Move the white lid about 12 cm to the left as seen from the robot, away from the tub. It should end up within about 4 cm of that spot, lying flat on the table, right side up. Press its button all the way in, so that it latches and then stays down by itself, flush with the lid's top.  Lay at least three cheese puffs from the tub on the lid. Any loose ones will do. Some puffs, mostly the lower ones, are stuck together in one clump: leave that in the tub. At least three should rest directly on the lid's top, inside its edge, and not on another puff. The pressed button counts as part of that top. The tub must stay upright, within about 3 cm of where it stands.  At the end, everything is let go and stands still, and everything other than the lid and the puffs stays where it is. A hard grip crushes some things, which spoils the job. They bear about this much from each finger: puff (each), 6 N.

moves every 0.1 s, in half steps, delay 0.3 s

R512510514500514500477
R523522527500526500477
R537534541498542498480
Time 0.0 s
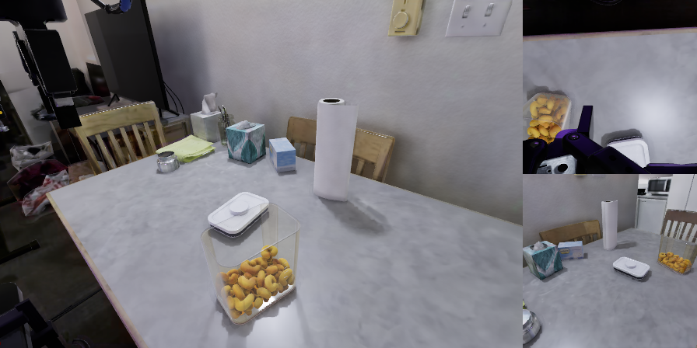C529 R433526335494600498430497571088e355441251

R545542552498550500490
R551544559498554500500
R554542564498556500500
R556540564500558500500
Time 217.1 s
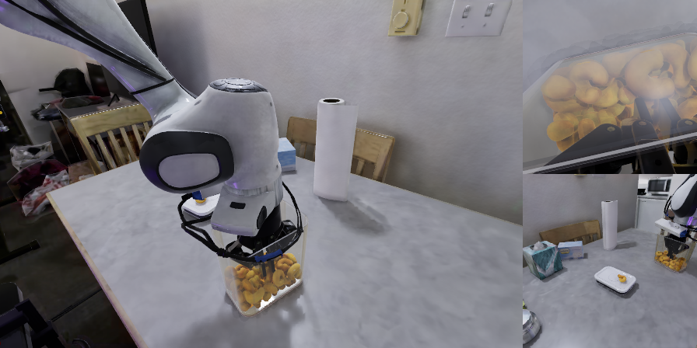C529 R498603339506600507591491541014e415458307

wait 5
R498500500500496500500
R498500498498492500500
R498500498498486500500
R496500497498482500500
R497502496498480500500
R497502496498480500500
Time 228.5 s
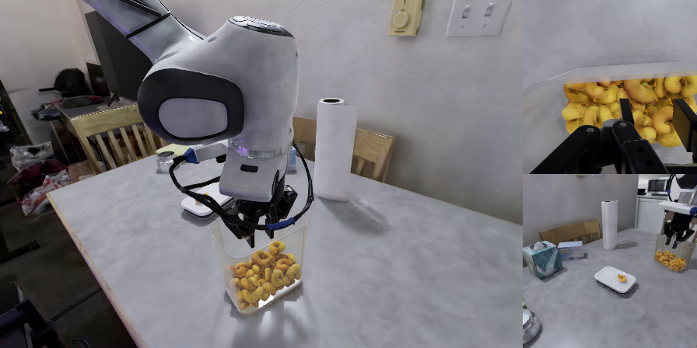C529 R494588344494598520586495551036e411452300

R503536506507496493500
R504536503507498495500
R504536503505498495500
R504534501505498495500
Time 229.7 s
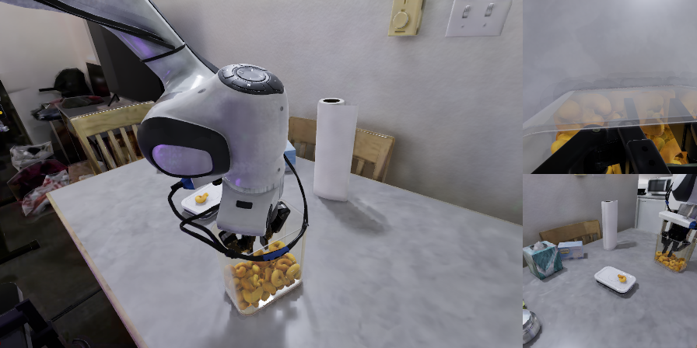C529 R493597347496596526585490552030e415455302

R507518495
R505516495
R504512497
R502506500
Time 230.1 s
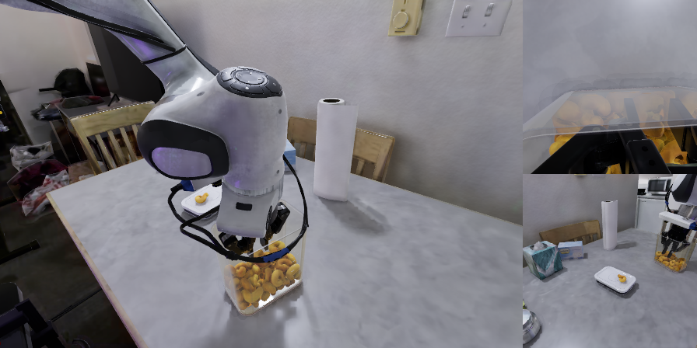C529 R493598347497596527584488553030e415456302

hold
R501498504
R502496502
R502496500
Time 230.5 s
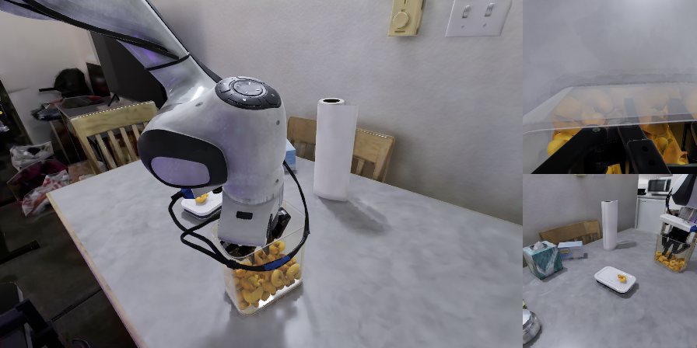C529 R493600346497596527584487553030e416456302

R502496500
R502496500
R502496500
R502496500
R502496500
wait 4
R496502499
R496504499500502500500
R494506501502502498500
R494508501
R494510501
R494510499
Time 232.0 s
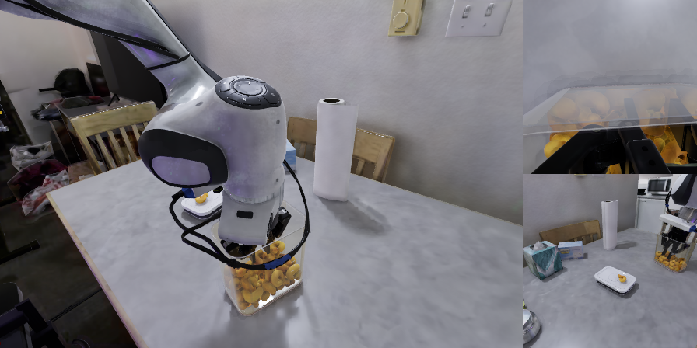C529 R494599347498596528584487552030e416456302

R492510499
R492510497
R492510497
R492512497
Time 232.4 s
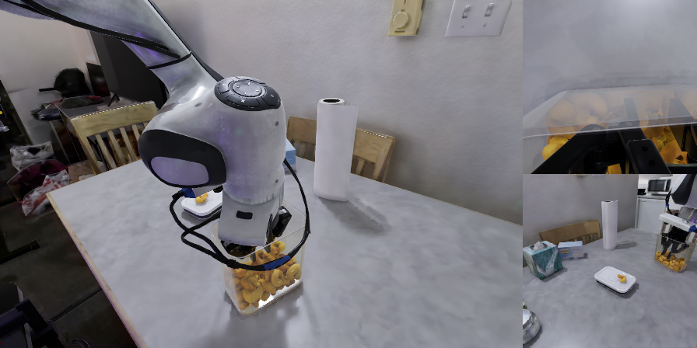C529 R494599347498596529584486552030e416456302

R494510497
R496508499
R500504500
hold
hold
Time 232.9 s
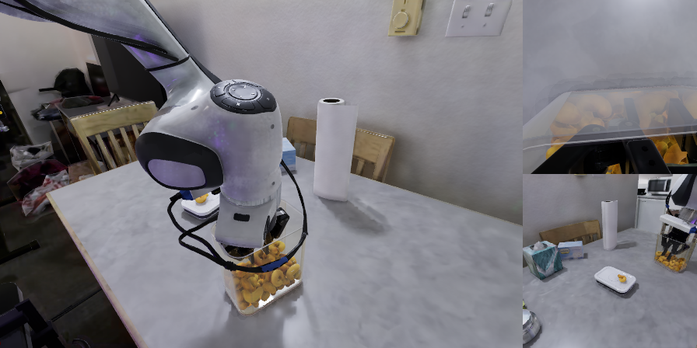C529 R493600347499596528584486552030e416456302

hold
R504502501
R506502501
R504502501
R504502503
R504502503
R503504504
R505502505
R505502505
R506500503
R506500503
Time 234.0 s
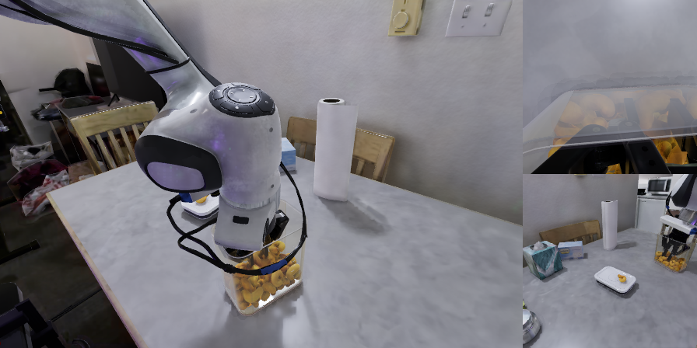C529 R493601347499596528584486552030e417457302

R504500503
hold
hold
hold
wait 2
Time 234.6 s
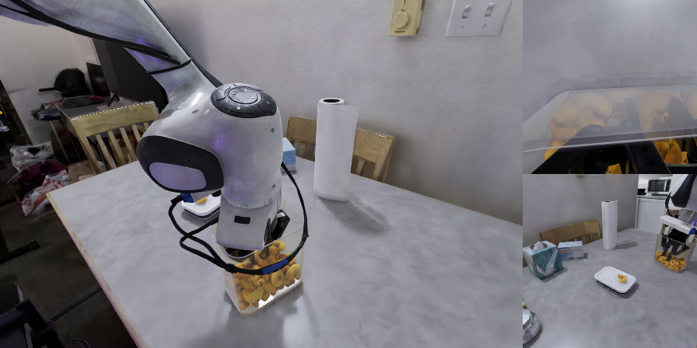C529 R493601347499596528584486552030e417457302

hold
R498500500
R498502502
R498502502
R498504502
R498504502
R498504502
hold
hold
hold
hold
R500502500
R502504498
R502504500
R502504500
R502504500
R502506500
R502504500
R502504500
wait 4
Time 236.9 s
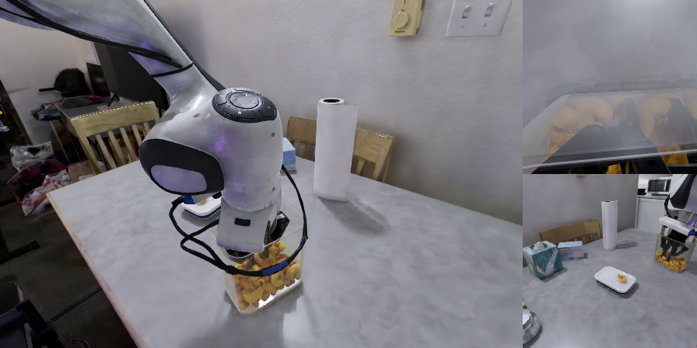C529 R493603347499596528584486552030e418458303

hold
R500502500500498498500
hold
R500504500
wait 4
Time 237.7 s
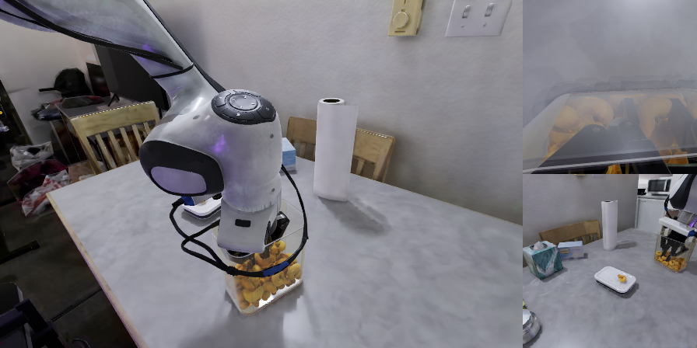C529 R493603348499596529584485553030e418458303

R498500498
R498496498
R497494496
R497492496
R497488494
R497486494500500502500
R499484494
R499482494
R499482494
R499482494
R499482494
R499482494
R497482494
R495484495
R492486497
R490492499
R490498499
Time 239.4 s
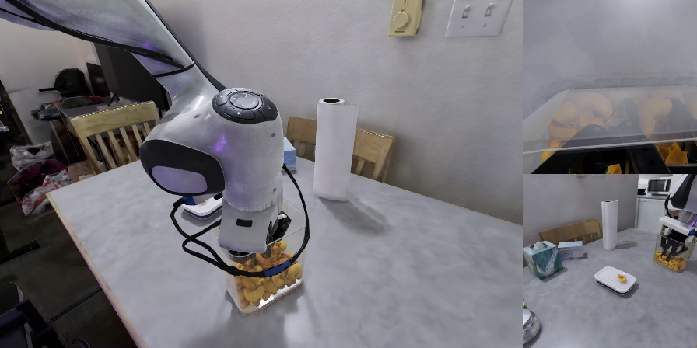C529 R495602347500596529584484552030e418458302

R490502497
R492504497
R492504497
R496502499
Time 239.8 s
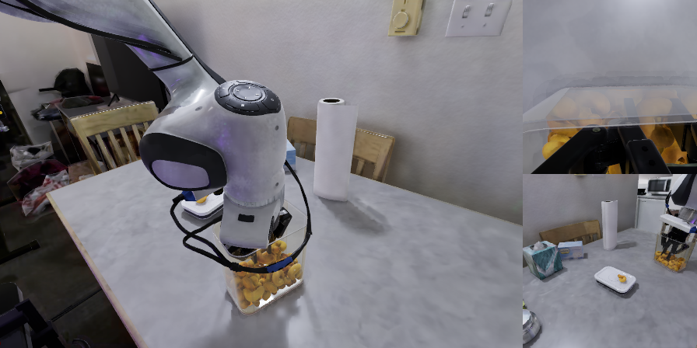C529 R494600347498596529583485553030e417457302

hold
hold
hold
hold
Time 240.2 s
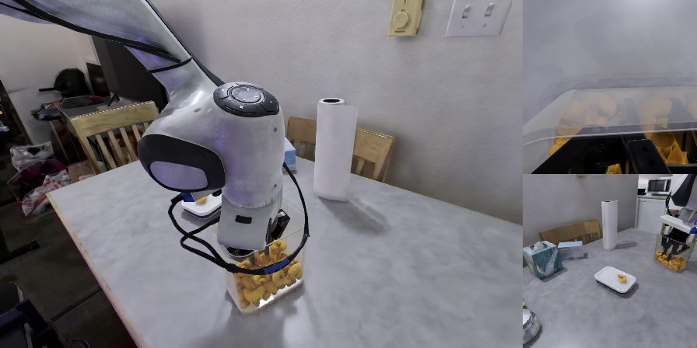C529 R493601347498596529584486553030e417457302

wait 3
R503488496496500501500
R505474495492500503500
R509450493487500504500
R509432493485500504500
R513408492481500504500
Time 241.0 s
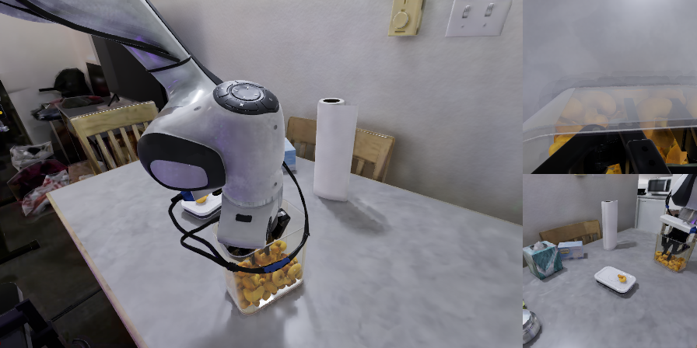C529 R494600346498596526584487553030e416456302

R513394490479500503500
R513380490480500501500
R511374493480500501500
R506368499482500500500
